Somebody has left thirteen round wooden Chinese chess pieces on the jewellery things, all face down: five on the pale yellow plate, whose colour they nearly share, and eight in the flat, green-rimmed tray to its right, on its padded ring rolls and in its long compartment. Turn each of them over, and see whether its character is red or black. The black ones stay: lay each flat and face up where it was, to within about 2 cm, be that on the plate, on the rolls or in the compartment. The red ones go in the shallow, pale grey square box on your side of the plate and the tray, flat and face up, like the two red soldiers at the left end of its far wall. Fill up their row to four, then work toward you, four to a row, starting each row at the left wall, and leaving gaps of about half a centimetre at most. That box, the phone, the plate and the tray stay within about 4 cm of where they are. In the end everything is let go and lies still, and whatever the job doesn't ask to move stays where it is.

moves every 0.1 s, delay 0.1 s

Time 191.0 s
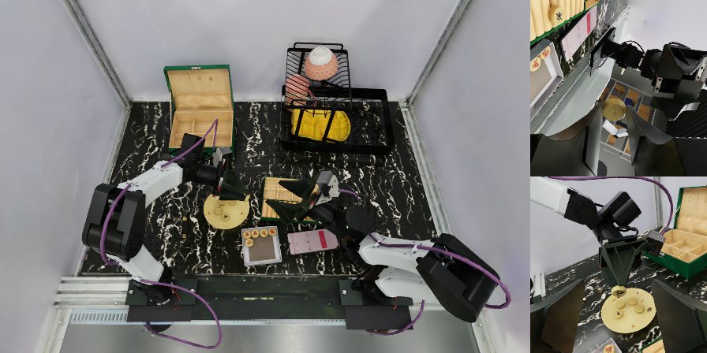C561 R505676345417470547543520588071 L489696354596527495527408527024

R475495510 L528428489501504467490
R474487515503501504500 L528437482503505473490
R482480512505502505500 L525445478504506479490
R489478509506503506500 L519453479504505483490
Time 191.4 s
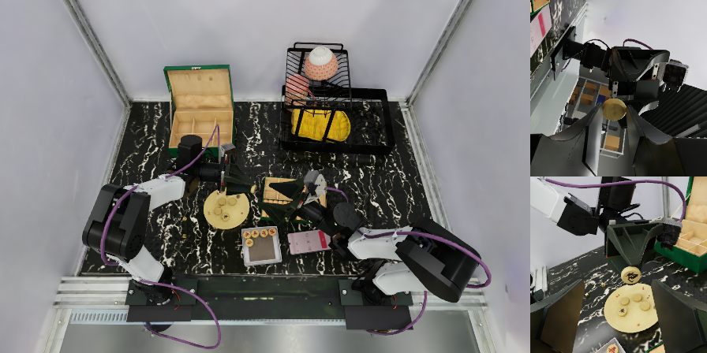C561 R498680347415474546541521589071 L494687355600509496510405530024

R495480506505503505500 L511461485505504487490
R496482505505502504500 L505469494506502491490
R496484505504502504500 L502476498507501494490
R495485505504502503500 L502482498506501496490
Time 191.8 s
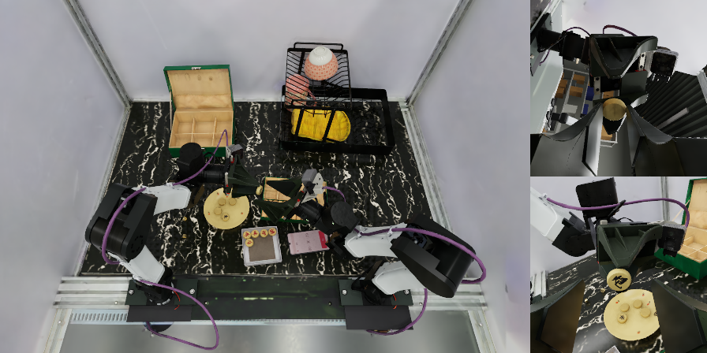C561 R498679348416472546542521589071 L497681352600501493503405531024

R496487504503502503500 L501485499506501497490
R498492502 L501486499506501497490
R500498501500501501476 L501487499506501497490
R500501501500500500476 L502489499505500498490
